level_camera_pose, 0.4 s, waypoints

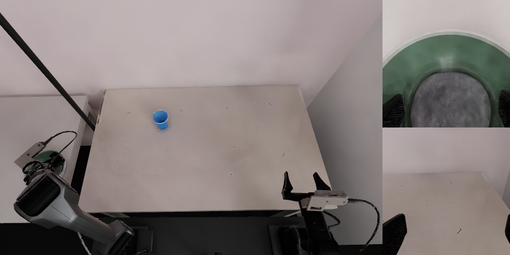R 352 735 210, 4 17 98, 100 -2 -4, 94. L -608 854 286, -51 77 39, 60 0 80, 93. Camera 894, -2 88 48, 100 2 0
R588684303504517598600498496094 L348713321449577539560500580093

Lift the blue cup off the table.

L361699322449576540565504576094
